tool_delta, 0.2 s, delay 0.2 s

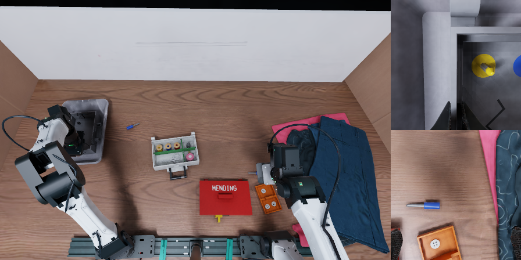R 292 716 210, 22 85 47, 97 -25 1, 88. L -484 834 314, -23 97 -4, -10 2 99, 7. Camera 876, 1 89 45, 100 -1 0

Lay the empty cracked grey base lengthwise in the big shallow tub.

R500500500500500500501 L503504500499501499493
